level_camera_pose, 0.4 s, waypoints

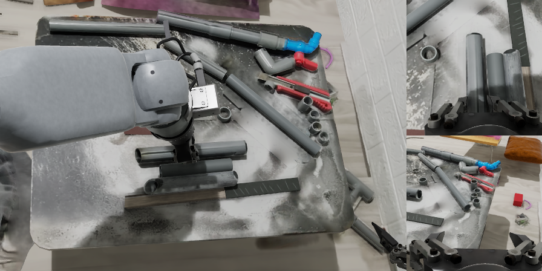R 504 742 190, -30 59 75, 93 1 36, 97. L 169 846 316, 37 93 6, 16 0 -99, 29. Camera 863, 20 90 38, 98 -22 0
R626686298470559575593501536097 L542711329537593506516500401029

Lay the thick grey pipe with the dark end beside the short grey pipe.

L542711328537593506516500401044
